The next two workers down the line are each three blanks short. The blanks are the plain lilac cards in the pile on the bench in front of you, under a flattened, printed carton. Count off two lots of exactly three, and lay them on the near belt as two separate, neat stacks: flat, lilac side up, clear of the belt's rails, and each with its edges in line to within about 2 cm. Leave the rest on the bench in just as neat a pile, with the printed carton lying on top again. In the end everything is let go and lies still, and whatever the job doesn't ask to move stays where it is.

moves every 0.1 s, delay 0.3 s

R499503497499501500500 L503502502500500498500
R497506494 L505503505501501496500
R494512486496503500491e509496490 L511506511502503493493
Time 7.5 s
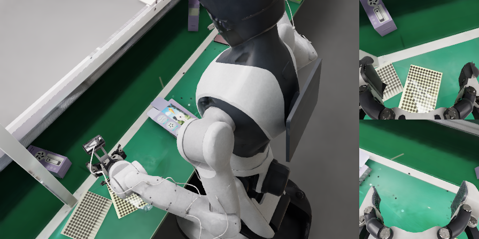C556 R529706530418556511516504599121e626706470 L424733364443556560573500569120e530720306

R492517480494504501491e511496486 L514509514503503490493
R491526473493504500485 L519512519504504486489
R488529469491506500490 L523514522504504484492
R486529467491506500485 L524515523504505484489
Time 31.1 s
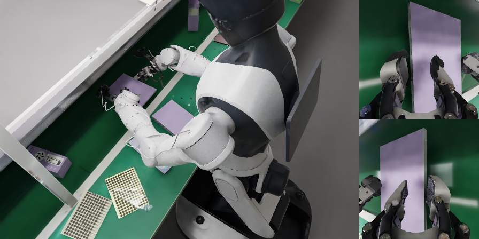C556 R437774500420561501545558567032e553726459 L420775473466563570544444571033e478715361

R492506494498498502500 L500505507
R494506493 L501504506
R494504493 L502502506
R494503493 L502501506
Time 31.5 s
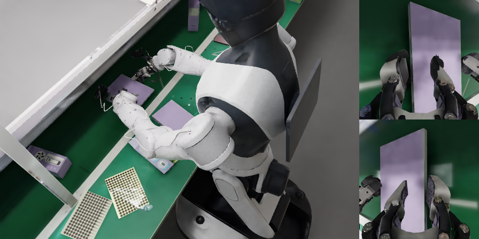C556 R434778502420561500545559567032e549723462 L417779475466563570543444571033e477711367

R494502493 L502501506
R494502493 L502501506
R494502493 L502501506
R494501492 L502500506
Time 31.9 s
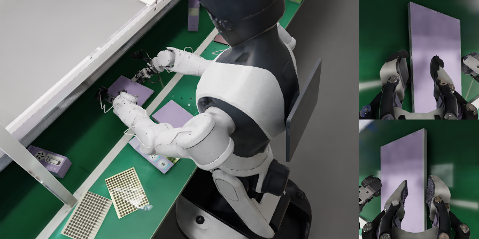C556 R434780502420560500545559567032e548723463 L416781475466563570543444571033e476710370

R495500491 L503499504
R495498491 L504499503
R495498491 L504499503
R495498491 L504499503
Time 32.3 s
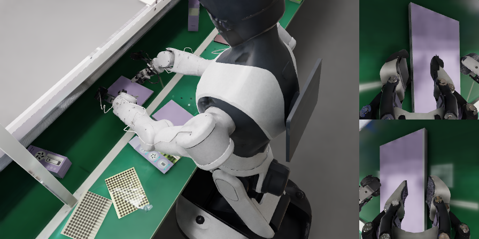C556 R433782503420560500545559567032e547722463 L416782476466562570543444571033e476708372

R495498491 L504499503
R495498491 L504499503
R495498491 L504499503
R495498491 L504499503
R496498492 L503499502
R497498494 L502499500
R500497497 L500498496
R503496501 L498497493
R508489504 L498490490
R512484505 L498485487
R519482498501501500500 L507482483
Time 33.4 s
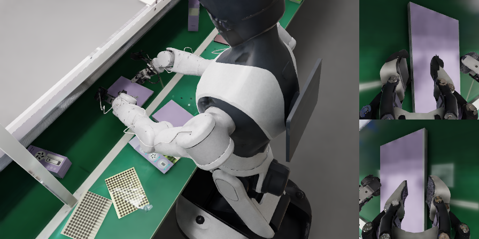C556 R433781502420560499544560567032e548722463 L416782475467562571543443570033e476710369

R526482490501502500500 L516481480500501500500
R536487480500504500500 L527486477500504500500
R542491475500505500500 L531491474500505501500
R546495469500505500500 L536495473500505500500
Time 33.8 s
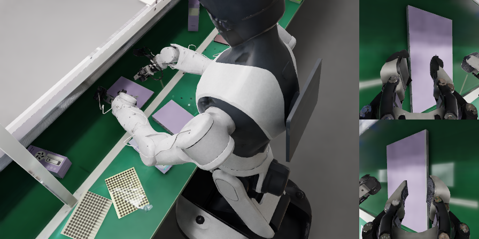C556 R439775502420560499544560567032e554726461 L418775470467562571543443570032e477715359

R546495468500505500500 L537495472500505500500
R546495467500505500500 L537495472500505500500
R546495468500506500500 L537495472499505500500e520508465
R546496467499506500500 L537496472499505500500e522507466
